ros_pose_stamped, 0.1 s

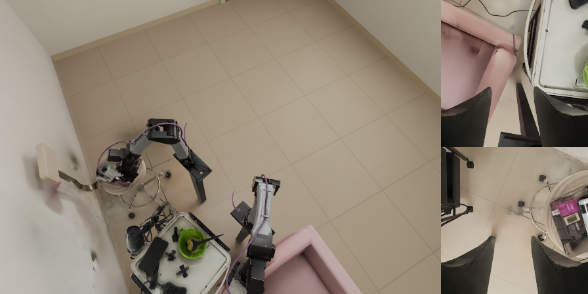R 308 -391 28, 62 10 -78, 14 -99 -2, 42. L 236 350 245, 64 11 -76, 20 -98 3, 48. Camera 246 259 1342, -30 -30 -91, -71 70 0
right_pose: {position: {x: 0.3076, y: -0.3911, z: 0.0276}, orientation: {x: -0.942, y: -0.060, z: -0.330, w: 0.033}}
right_gripper: {position: 0.0419}
left_pose: {position: {x: 0.2356, y: 0.3500, z: 0.2450}, orientation: {x: -0.932, y: -0.100, z: -0.346, w: 0.023}}
left_gripper: {position: 0.0477}

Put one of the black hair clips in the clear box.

right_pose: {position: {x: 0.3082, y: -0.3160, z: 0.0705}, orientation: {x: -0.909, y: -0.242, z: -0.331, w: 0.073}}
left_pose: {position: {x: 0.2355, y: 0.3502, z: 0.2449}, orientation: {x: -0.933, y: -0.099, z: -0.346, w: 0.023}}
left_gripper: {position: 0.0484}
